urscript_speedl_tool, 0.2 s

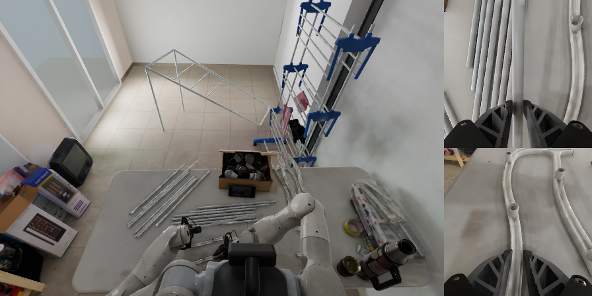R -20 1184 319, -70 71 -9, -13 0 99, 15. L -159 1122 434, 12 89 43, 23 40 -89, 11. Camera 1196, 1 74 68, 100 -1 0

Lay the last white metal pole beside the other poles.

speedl(in_tool([0.000, 0.000, 0.000, 0.00, 0.00, 0.00]), a=5) # right
rq_move(255) # right
speedl(in_tool([0.010, -0.011, 0.056, -0.08, -0.26, 0.17]), a=5) # left
rq_move(255) # left
